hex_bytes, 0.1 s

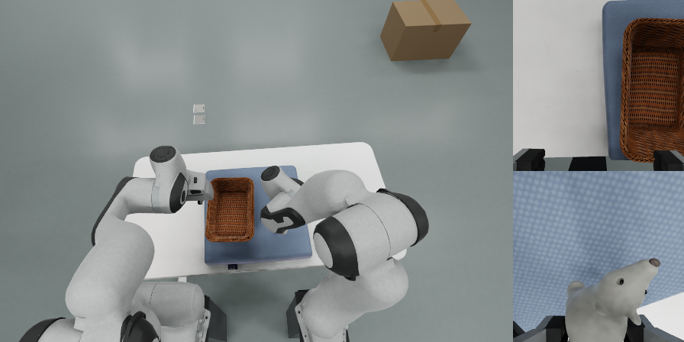R 117 1065 451, 32 94 -14, 36 2 93, 38. L -263 904 441, 0 100 -2, 100 0 3, 78. Camera 1127, -2 85 53, 100 2 0

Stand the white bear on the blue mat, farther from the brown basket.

7BF7D081584A7FE8D394D80182C858800800800000
